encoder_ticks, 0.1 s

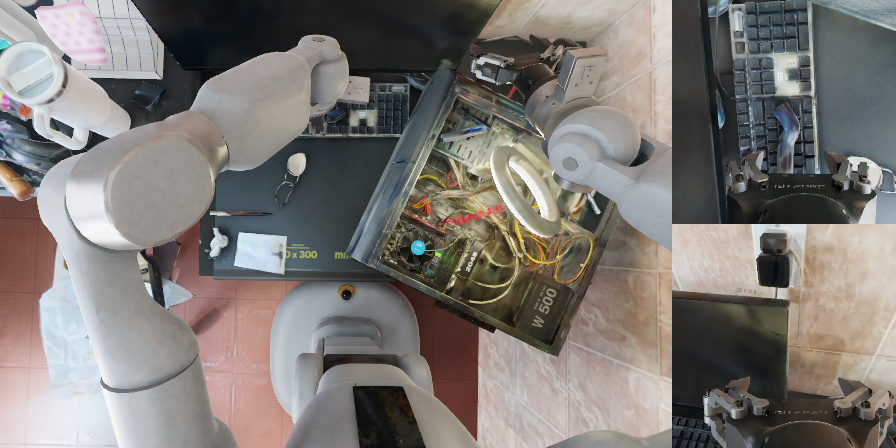R joints -121 -45 67 106 128 -3 29, 657 -221 312, 80 12 -59, 16 -99 1, 102. L joints 140 81 -61 -71 -68 26 37, 591 92 102, 15 -1 -99, -99 5 -15, 74. Camera 295 74 971, 5 -2 -100, 2 -100 2
673,1533,2813,3251,3502,2014,2381,102,3640,2969,1349,1242,1270,2349,2468,74

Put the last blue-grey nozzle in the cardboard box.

673,1533,2813,3251,3502,2014,2381,102,3654,2969,1335,1253,1287,2356,2472,76
